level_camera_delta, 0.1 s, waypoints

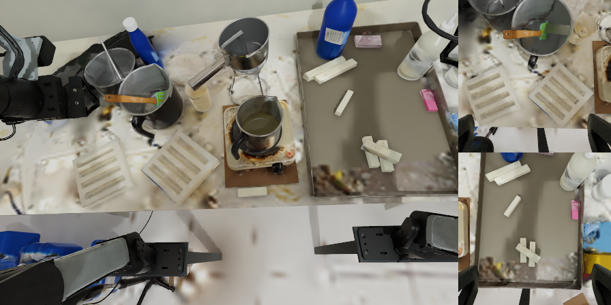R 356 354 300, 0 88 47, 100 -1 3, 98. L -356 357 266, -2 88 47, 100 1 3, 98. Camera 727, -13 92 38, 99 14 0

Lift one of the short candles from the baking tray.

R496509505500500500496
